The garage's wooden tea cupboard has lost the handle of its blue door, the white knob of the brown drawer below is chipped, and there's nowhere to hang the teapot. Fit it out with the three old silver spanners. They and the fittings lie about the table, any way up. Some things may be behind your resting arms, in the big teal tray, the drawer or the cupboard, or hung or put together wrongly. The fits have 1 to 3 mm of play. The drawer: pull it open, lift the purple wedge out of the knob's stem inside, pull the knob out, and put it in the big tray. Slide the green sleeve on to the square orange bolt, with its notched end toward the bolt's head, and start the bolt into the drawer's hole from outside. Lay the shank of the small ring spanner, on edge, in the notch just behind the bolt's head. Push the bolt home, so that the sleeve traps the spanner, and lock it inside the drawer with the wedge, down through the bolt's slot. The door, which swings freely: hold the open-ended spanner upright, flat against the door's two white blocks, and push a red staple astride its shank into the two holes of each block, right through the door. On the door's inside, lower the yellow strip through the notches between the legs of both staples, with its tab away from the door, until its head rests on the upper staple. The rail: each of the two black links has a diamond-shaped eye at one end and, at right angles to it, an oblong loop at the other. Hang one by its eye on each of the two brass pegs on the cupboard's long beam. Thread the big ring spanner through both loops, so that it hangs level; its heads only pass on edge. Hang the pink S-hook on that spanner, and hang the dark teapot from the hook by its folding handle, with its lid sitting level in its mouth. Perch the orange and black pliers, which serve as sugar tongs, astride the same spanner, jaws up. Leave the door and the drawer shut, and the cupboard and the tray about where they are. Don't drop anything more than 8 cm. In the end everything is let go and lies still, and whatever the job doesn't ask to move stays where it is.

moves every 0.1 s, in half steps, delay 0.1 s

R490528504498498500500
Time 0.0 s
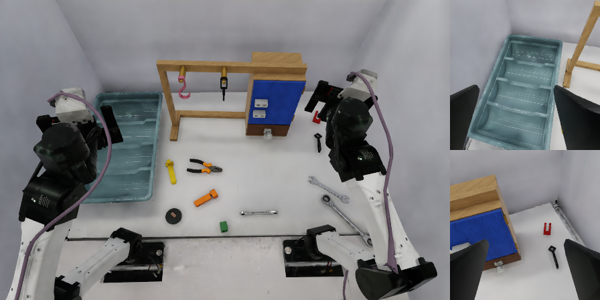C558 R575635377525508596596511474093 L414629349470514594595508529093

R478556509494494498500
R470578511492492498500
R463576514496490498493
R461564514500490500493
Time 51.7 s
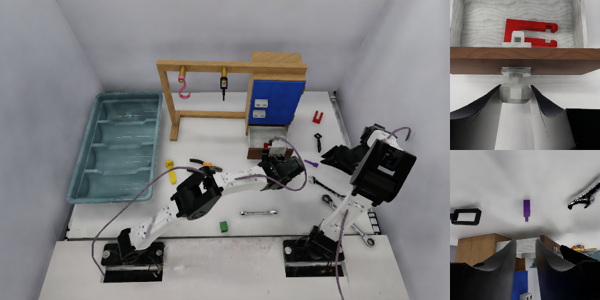C558 R598724375466592518453500412023 L544726377502548587600499498034

L498494498500500500466
L498494492
L497494484
L497494472
L494494462
L494494446
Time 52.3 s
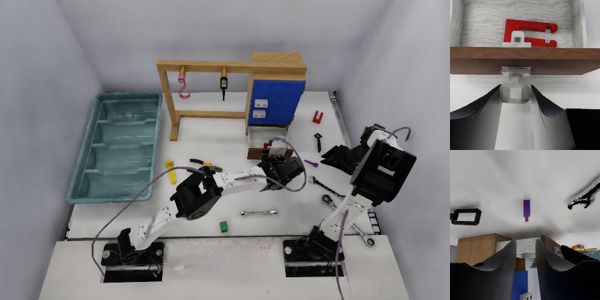C558 R598724375466592518453500412023 L544726377503548588600498498034

L493496428
L492492410
L491488392496500510490
L484462381495502514490
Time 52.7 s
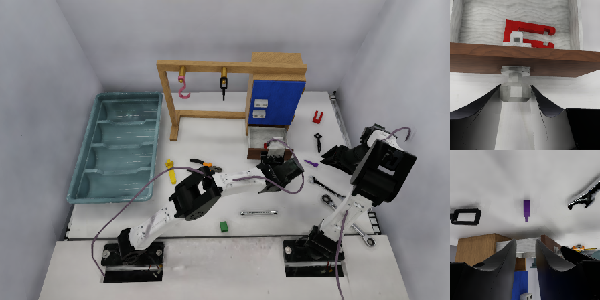C558 R598724375466592518453500412023 L544726376503546589600492501034

L484434373493502514490
L460424380489498513490
L441414391488490509490
L440408409490488502490
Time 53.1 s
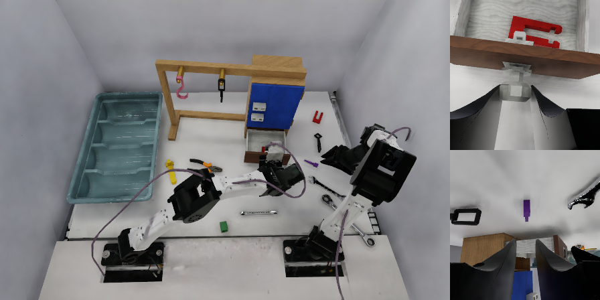C558 R598724375466592518453500412023 L540726369497549587600498505035

L425404427492482496490
L409400446494476494490
L394394461496470492490
L409394470500474496490
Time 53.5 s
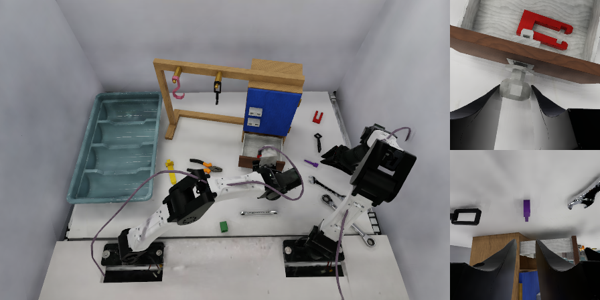C558 R598724375466592518453500412023 L533725362492556582599498511035

L425394483506478498490
L412390496508474498490
L390384505510468498490
L394384505510470500490
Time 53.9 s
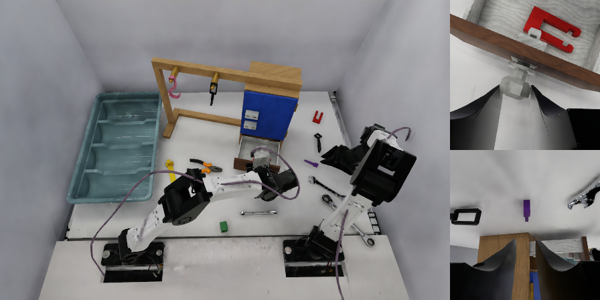C558 R598724375466592518453500412023 L527725358488561578598496518034

L408388506510476504490
L393386515512472507490
L403386521514476507490
L409386520516478507490
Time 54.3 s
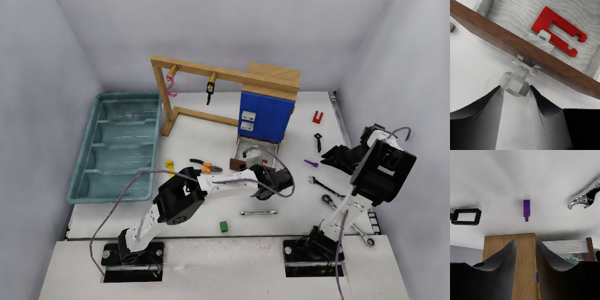C558 R598724375466592518453500412023 L523724356486566574596492525031

L407394524517484517471
L375408530515476525486
L375464522501470518500
L500500500500500500500
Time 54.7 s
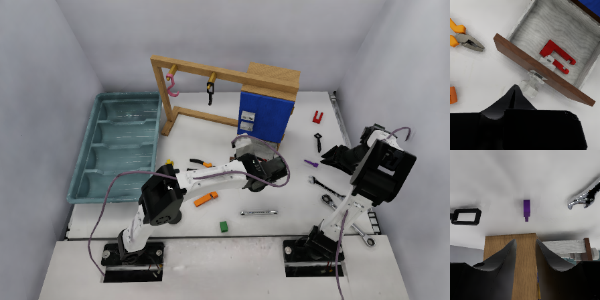C558 R598724375466592518453500412023 L514706359481560578594487532000

L500500500500500500500
L522494499502504496500
L510496500
L504496502
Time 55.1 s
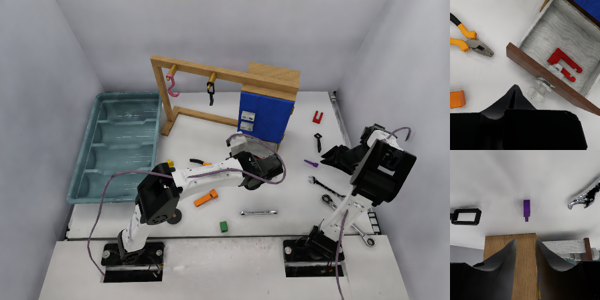C558 R598724375466592518453500412023 L511706360479560577593488534000

L504498500
L500500500
hold
hold
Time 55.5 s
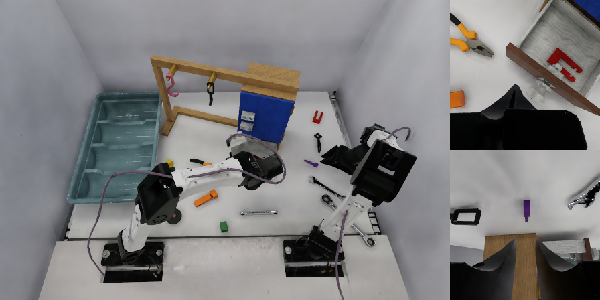C558 R598724375466592518453500412023 L511706360480560577593487534000

hold
hold
hold
hold
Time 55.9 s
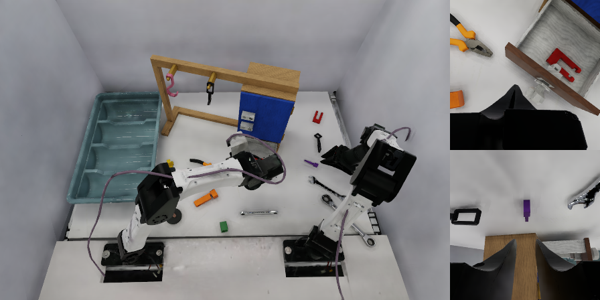C558 R598724375466592518453500412023 L511706360480560578593487534000

hold
hold
hold
hold
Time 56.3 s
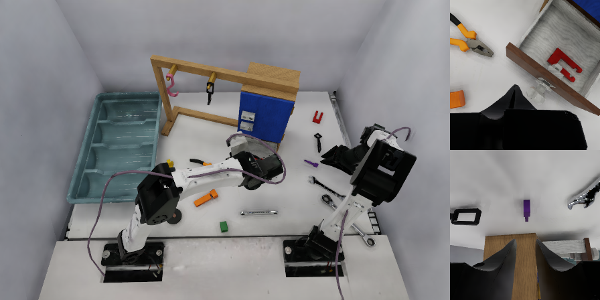C558 R598724375466592518453500412023 L511706360479560577593488534000

hold
hold
hold
hold
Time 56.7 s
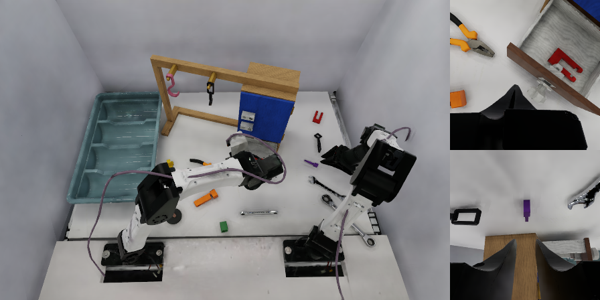C558 R598724375466592518453500412023 L511706360479560577593488534000

hold
hold
hold
hold
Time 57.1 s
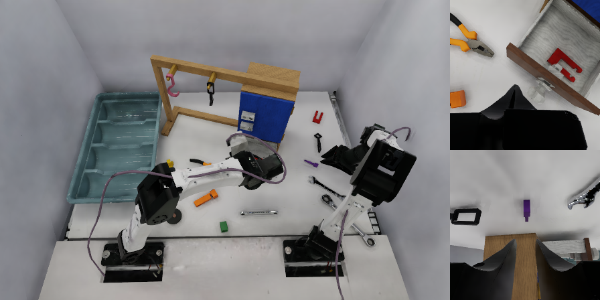C558 R598724375466592518453500412023 L511706360479560577593488534000

hold
hold
hold
hold
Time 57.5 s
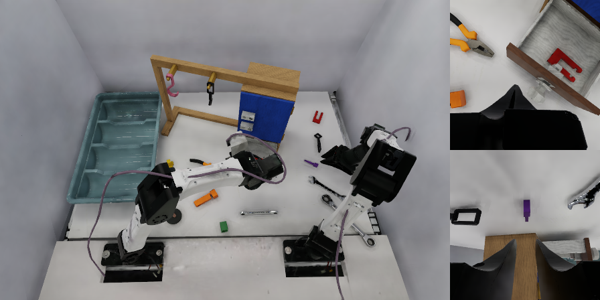C558 R598724375466592518453500412023 L511706360479560577593488534000

hold
hold
hold
hold
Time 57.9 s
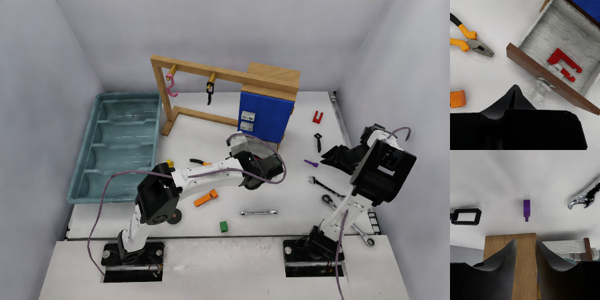C558 R598724375466592518453500412023 L511706360479560577593488534000

hold
hold
hold
hold
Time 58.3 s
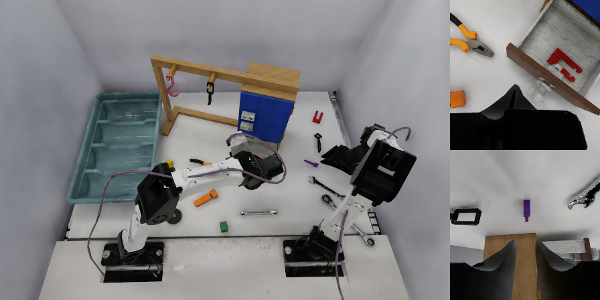C558 R598724375466592518453500412023 L511706360479560577593488534000

hold
hold
hold
hold
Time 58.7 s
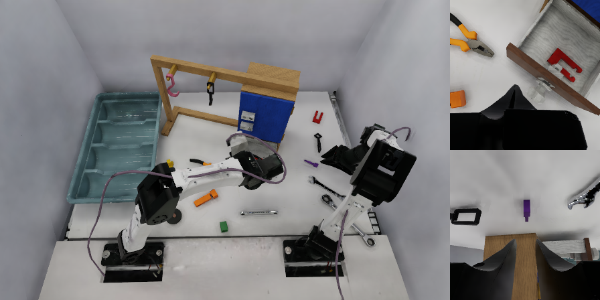C558 R598724375466592518453500412023 L511706360479560577593488534000

hold
hold
hold
hold
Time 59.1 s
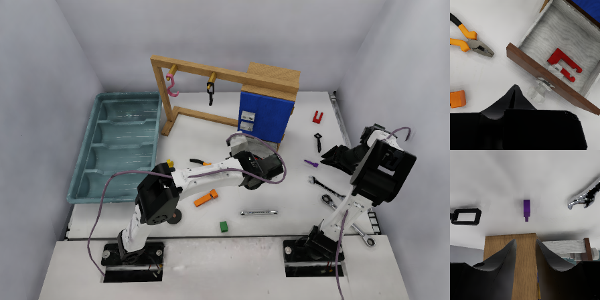C558 R598724375466592518453500412023 L511706360479560577593488534000

hold
hold
hold
hold
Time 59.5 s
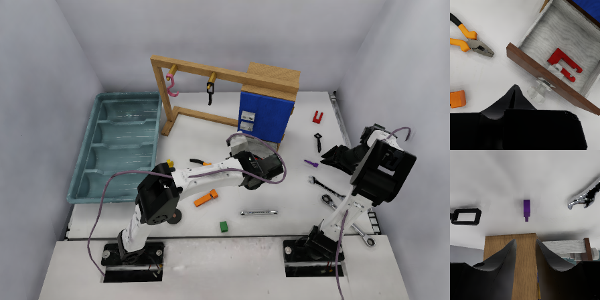C558 R598724375466592518453500412023 L511706360479560577593488534000

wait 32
L503510488510512502514
L509520476522522505511
L508530464530532509521
L516512459540538506511
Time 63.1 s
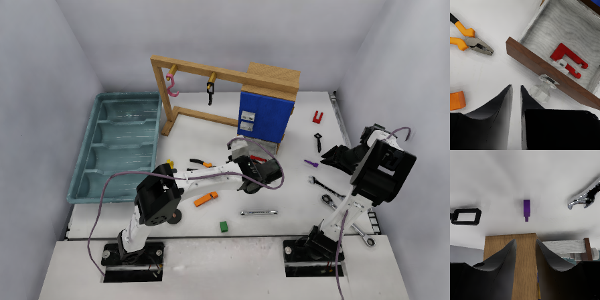C558 R598724375466592518453500412024 L511712358482558579595491529012

L525490469546538498520
L527480479550536494513
L527480481550536494520
L527484479550534494512
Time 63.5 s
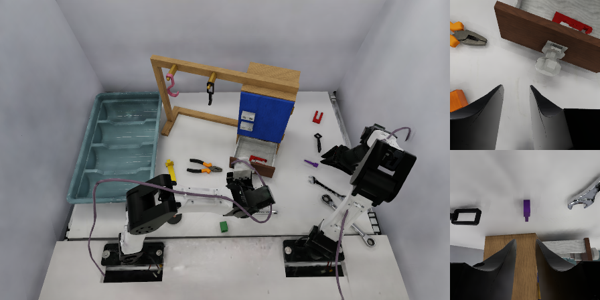C558 R598724375466592518453500412024 L512719350498546589600494505035

L527484475548536494520
L529478475548534492512
L523466485537522488509
L526468491535520488511
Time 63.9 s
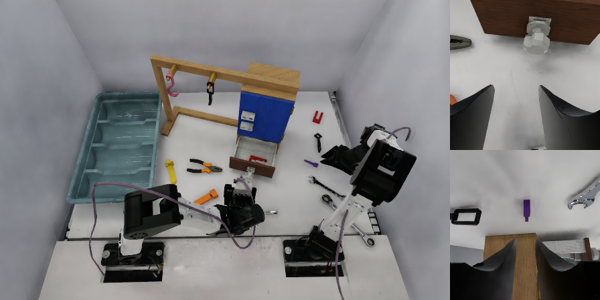C558 R598724375466592518453500412024 L514723344516530594599499483056

L520480493532518491511
L508496494526516497508
L502496502518510497500
L506482510512506493500
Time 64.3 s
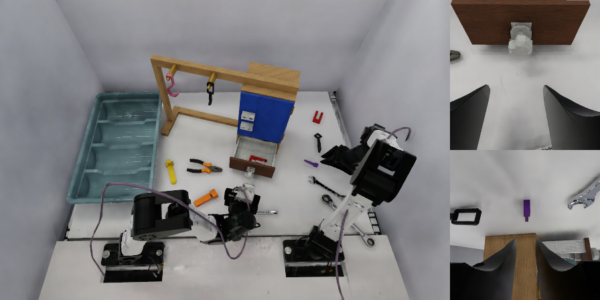C558 R598724375466592518453500412024 L517723343526517595596501474066

L507482516506504492500
L507494516504504494500
L505502520
L505504522
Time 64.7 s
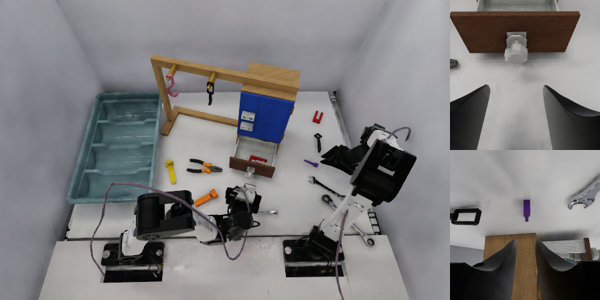C558 R598724375466592518453500412024 L519721344528513595596500472066

L505498516
L508492510500504494500
L508492506500504494500
L508492506500504494500
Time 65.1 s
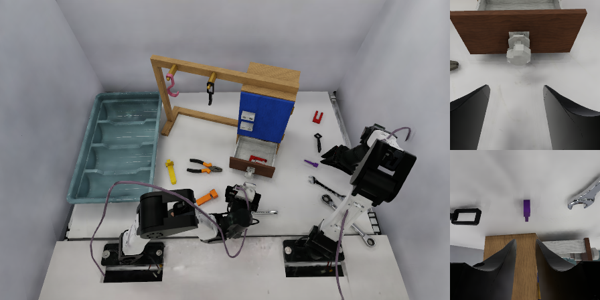C558 R598724375466592518453500412024 L519722346528513595596502472066

L506492506500502494500
L506492506502502494500
L506490506502502494500
L506492506500502494500
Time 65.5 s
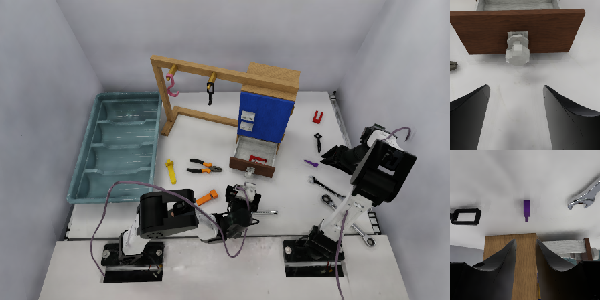C558 R598724375466592518453500412024 L519722346528513595596502471066

L504492506500502494500
L504492506500502494500
L504492506500502494500
L504492506500502494500
L504492506500502494500
L504492506500502494500
L504492506500502494500
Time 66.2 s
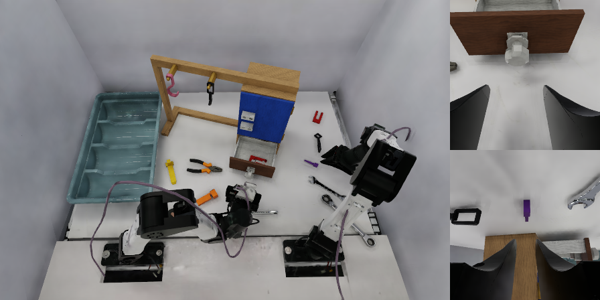C558 R598724375466592518453500412024 L519722346528513595596502471066

L504492502
L504494500
L502494500
L502496500
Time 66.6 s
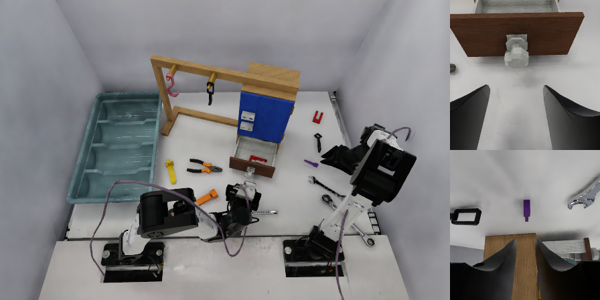C558 R598724375466592518453500412024 L519722347529513595596500471066

L500496500
L500496500
L500496500
L500496500
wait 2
L503498512500500498489
L503498522500500498489
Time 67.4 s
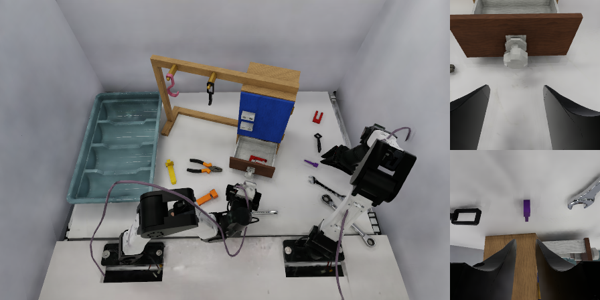C558 R598724375466592518453500412024 L520722347529513595596500470065

L503498528502500498492
L507500526
L511502520
L511508516
